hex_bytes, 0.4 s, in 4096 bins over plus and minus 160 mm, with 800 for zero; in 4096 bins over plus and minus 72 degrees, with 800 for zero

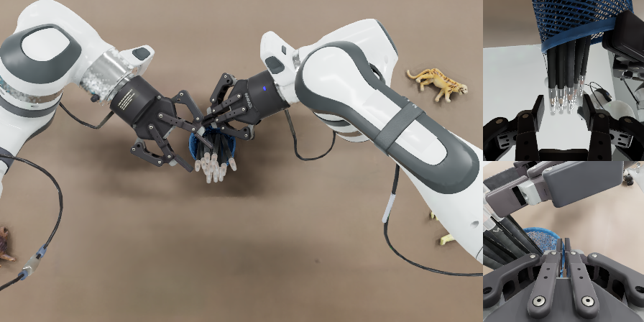R -61 779 168, -84 47 -28, -32 -1 95, 6. L -68 723 98, 74 19 -64, 67 -23 71, 50. Camera 883, 1 99 12, 100 -1 0

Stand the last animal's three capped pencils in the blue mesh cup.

800800800800800800FFE7F58077FE8008008006C3
